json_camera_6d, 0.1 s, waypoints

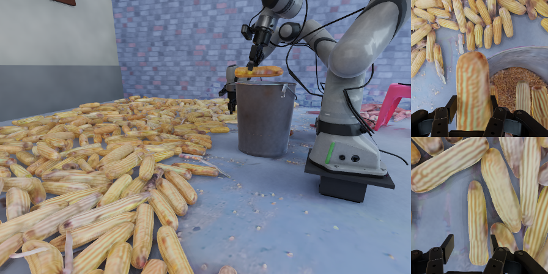R 212 -196 1747, 7 88 48, 45 -45 77, 58. L 216 -316 1046, -29 93 22, 42 -8 91, 53. Camera 429, 0 -95 -30
{"right": {"position": [0.212, -0.196, 1.747], "rotation": [-0.893, -0.158, 0.422, 0.445, -0.453, 0.772], "gripper": 0.058}, "left": {"position": [0.216, -0.316, 1.046], "rotation": [-0.862, -0.351, 0.364, 0.416, -0.083, 0.905], "gripper": 0.053}}

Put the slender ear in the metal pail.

{"right": {"position": [0.209, -0.185, 1.756], "rotation": [-0.907, -0.165, 0.386, 0.416, -0.478, 0.773], "gripper": 0.057}, "left": {"position": [0.235, -0.327, 1.052], "rotation": [-0.871, -0.329, 0.364, 0.417, -0.107, 0.903], "gripper": 0.013}}
